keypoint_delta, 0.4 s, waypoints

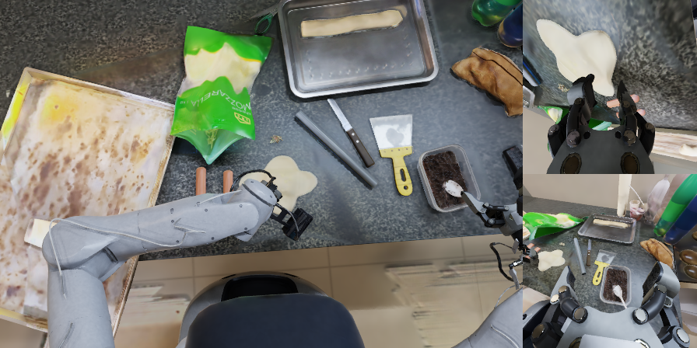R 453 826 134, -37 27 89, 92 1 38, 121. L 5 1035 114, 14 97 18, -59 23 -78, 36. Camera 1082, 0 99 17, 100 0 0

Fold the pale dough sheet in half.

L504506501503499504498501496
